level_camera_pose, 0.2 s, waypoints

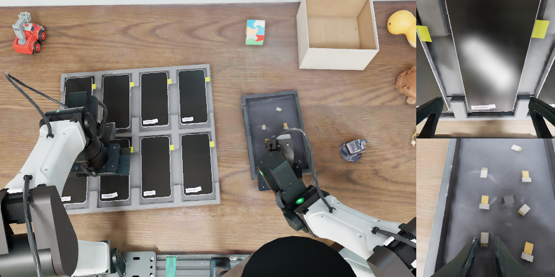R 150 859 240, -6 74 67, 100 -1 10, 20. L -262 830 205, 1 99 -12, 100 0 5, 92. Camera 885, -2 94 33, 100 2 0
R538715310494574567600499510020 L435708301501599488600500505092

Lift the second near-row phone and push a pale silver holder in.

R538715310494574567599499510020 L436709301500599489600500506092
